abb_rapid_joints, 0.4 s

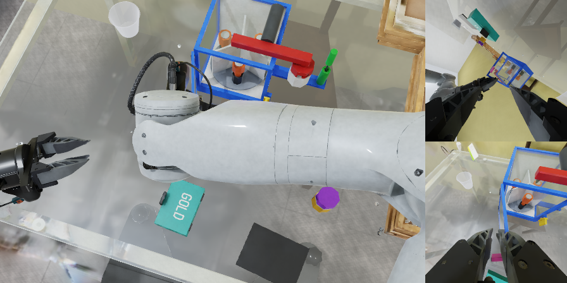R joints 5 -80 -19 -107 144 -2 -69, 405 103 158, 54 16 -83, 27 -96 -1, 12. L joints 136 -27 -93 -91 100 11 65, 278 259 124, 55 -83 -2, 68 46 -58, 54. Camera 123 -42 834, 32 10 -94, 30 -95 0
T_ROB_R: MoveAbsJ [4.9,-79.6,-18.7,-107.0,144.5,-1.8,-68.9], vmax, fine, tool0;
T_ROB_R: g_MoveTo 12.4;
T_ROB_L: MoveAbsJ [136.1,-27.1,-93.2,-91.0,99.7,11.2,65.4], vmax, fine, tool0;
T_ROB_L: g_MoveTo 54.4;

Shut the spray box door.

T_ROB_R: MoveAbsJ [6.3,-71.8,-22.3,-111.7,139.4,-4.0,-66.9], vmax, fine, tool0;
T_ROB_R: g_MoveTo 0.0;
T_ROB_L: g_MoveTo 55.9;
